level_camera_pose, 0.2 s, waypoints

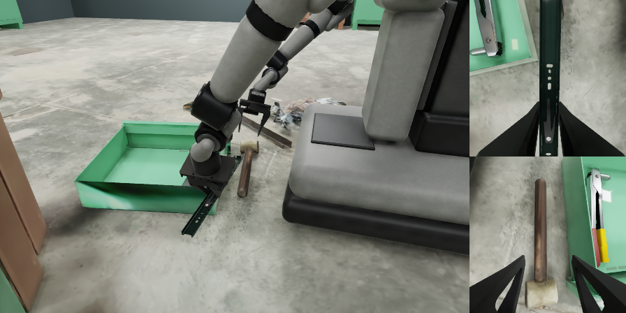R 47 418 902, -22 81 -55, -97 -19 12, 60. L -47 407 553, 9 95 30, 95 1 -31, 24. Camera 543, 0 50 87, 100 0 0
R512605475478581445403481512060 L488602388509595530595501469024

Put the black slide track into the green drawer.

R512613475477579443403480512062 L482596398503595532599501487000
